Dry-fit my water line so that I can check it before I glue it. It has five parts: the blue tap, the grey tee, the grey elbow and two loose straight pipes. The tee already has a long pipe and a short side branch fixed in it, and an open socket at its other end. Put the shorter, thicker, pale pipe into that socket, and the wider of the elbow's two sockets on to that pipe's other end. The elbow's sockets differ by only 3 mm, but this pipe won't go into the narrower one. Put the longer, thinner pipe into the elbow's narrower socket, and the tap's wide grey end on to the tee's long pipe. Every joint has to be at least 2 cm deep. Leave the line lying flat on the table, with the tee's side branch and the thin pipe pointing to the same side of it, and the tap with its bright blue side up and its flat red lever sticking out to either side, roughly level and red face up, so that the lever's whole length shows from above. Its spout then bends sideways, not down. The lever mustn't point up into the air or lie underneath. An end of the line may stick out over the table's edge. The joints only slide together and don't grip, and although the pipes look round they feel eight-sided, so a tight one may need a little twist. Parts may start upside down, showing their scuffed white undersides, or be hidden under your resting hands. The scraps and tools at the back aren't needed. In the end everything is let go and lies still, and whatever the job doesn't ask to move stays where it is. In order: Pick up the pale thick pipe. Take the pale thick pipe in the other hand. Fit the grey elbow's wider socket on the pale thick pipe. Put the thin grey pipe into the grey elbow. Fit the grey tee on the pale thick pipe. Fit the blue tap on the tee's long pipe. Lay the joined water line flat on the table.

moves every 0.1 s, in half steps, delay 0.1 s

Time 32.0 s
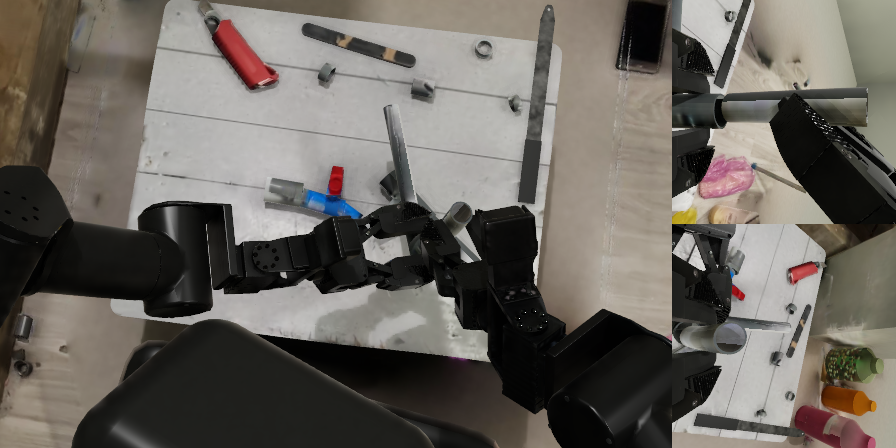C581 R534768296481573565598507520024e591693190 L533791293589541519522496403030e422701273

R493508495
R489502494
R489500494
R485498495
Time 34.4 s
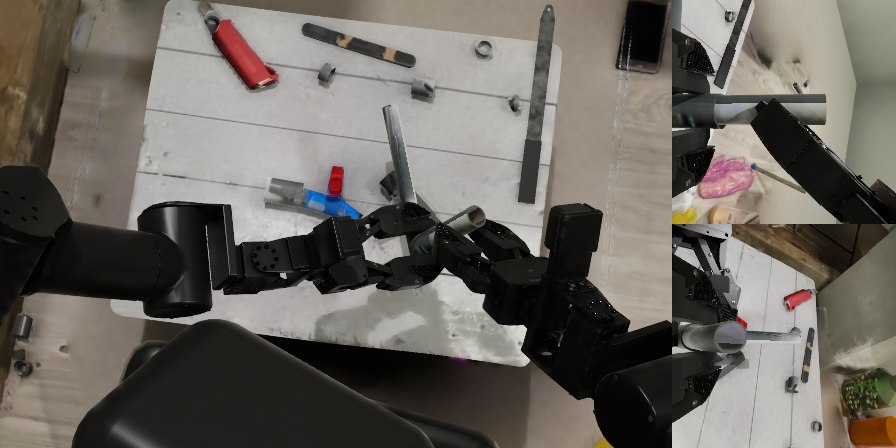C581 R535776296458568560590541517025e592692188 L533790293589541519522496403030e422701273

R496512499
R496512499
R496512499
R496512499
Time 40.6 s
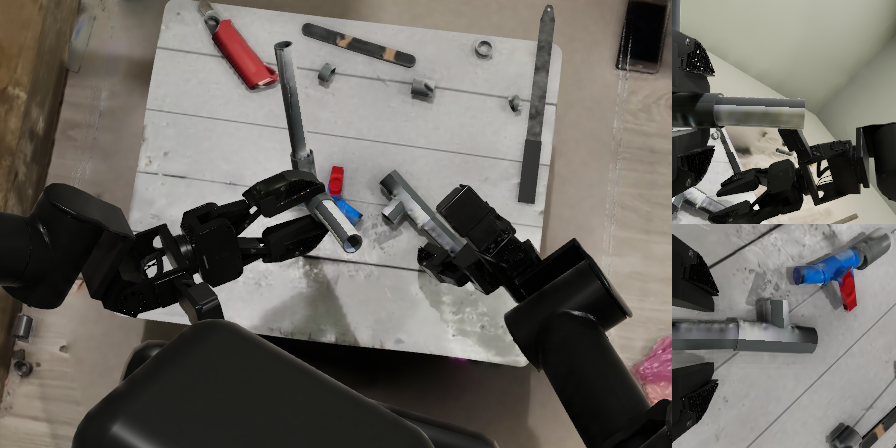C581 R536828303465586537571498570047e566705224 L497772303590520539514571431030e395687276

R500512502
R502506500498500498460
R502502500500500498460
R500500500500500500461
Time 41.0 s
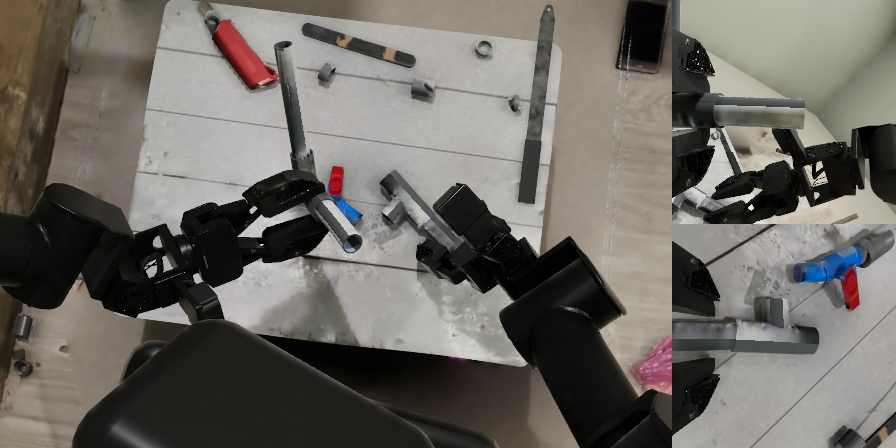C581 R536829303466587537571498570032e563706226 L497772303590520539514571431030e395687276

R498500500500500500475
R498500500500500500475
R500500500500500500475
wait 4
R497480495496500503490
R496458491495502503490
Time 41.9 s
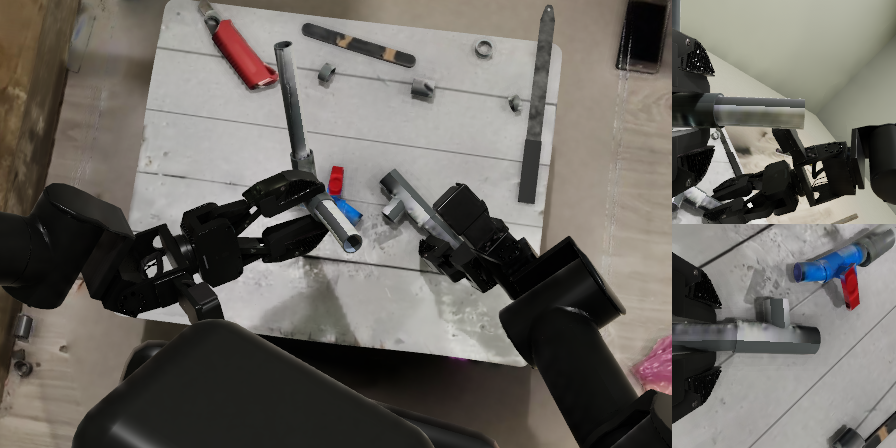C581 R536829303466587536571499570026e565705225 L497772303590520539514571431030e395687276

R487422478488508511490
R473394467481512518490
R468382454476512523490
R466382444473514526490
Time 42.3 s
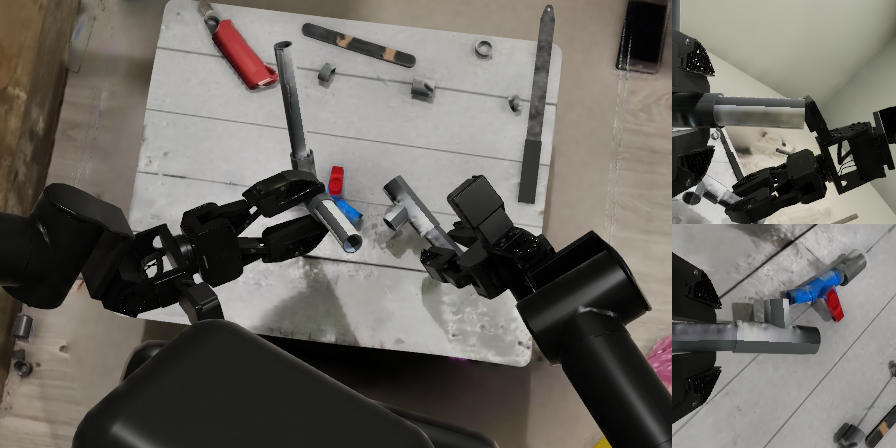C581 R534810294459588526577517562026e579701215 L497772303590520539514571431030e395687276

R469390431471518527490
R474396426471520529490
R476404417470520531490
R480408414470520533490e517490437 L500498500502500500490
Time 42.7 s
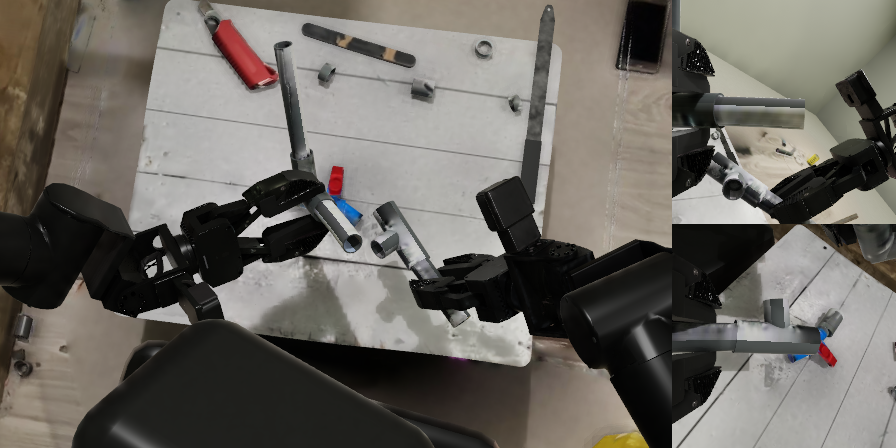C581 R528791279446583514578543546026e587697206 L497772303590520539514571431030e395687276

R478414415469522537490e510492430 L500492500518502500490
R476416413467524540490 L498488500533502499490
R478428423471524539490 L501484494543504499490
R473434432474524540490 L500482492551506499490
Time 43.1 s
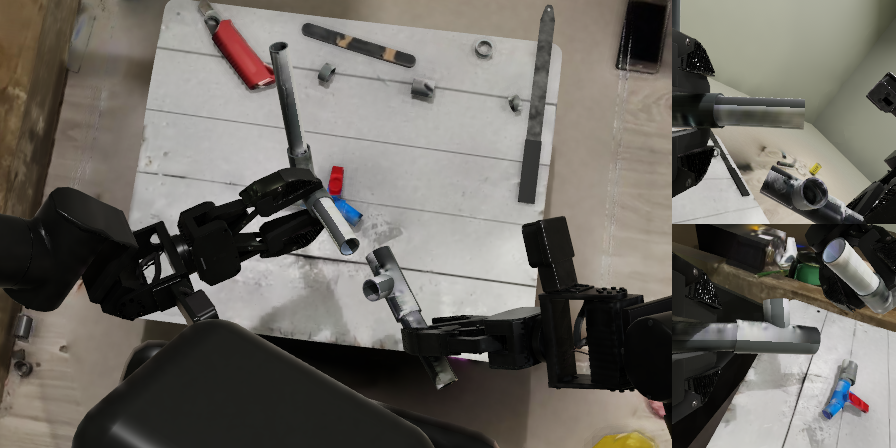C581 R521771260423564507564575517026e590695192 L497769304590510541514584448030e396688276

R468440445474524542490 L498482492553506499490
R465444458474524542490 L498484492553506499490
R459452480476524542490 L500484492551506499490
R453454498480522541490e483512487 L500484492549506500490
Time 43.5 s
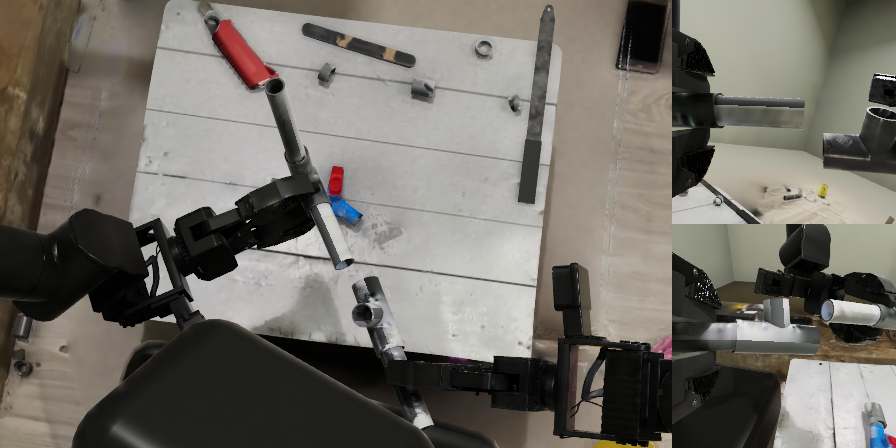C581 R513759251409539512538592493026e588694183 L496764303592493539514598484030e398691274

R465468507486516532490e489508498 L499490494536504498490e509518484
R477484507490510520490 L499496494522504499490e505514485
R485490507494506511490 L500496498512500499490
R491492504497502507490 L502496502508500498490
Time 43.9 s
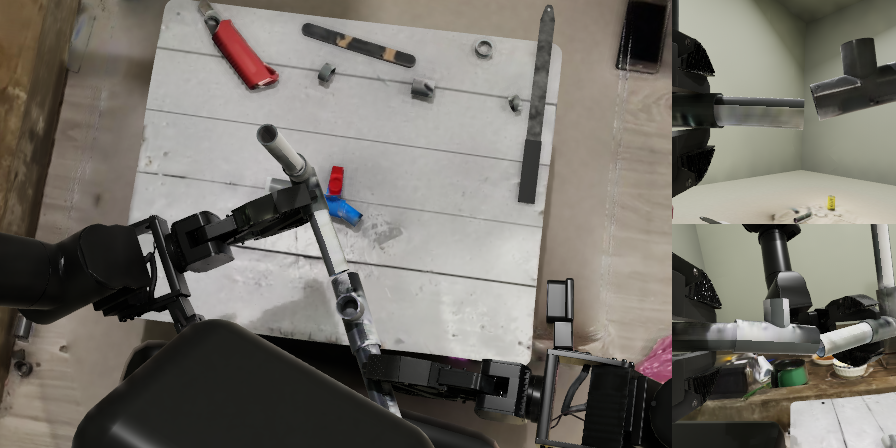C581 R507753253405524518521596483026e586696182 L495763302593486534514599504030e400694272

R498496500 L504498499
hold
hold
hold
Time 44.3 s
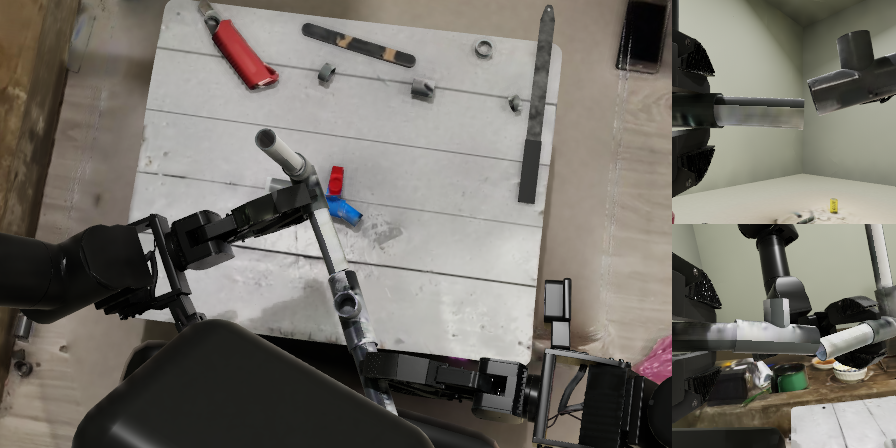C581 R507753253404523518520597483026e585696183 L496762302593485534515599505030e400694272

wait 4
R503504504500498502490
R505508505501498504490
R506512507501498504490
R505512505499496504490
R507512505499494504490
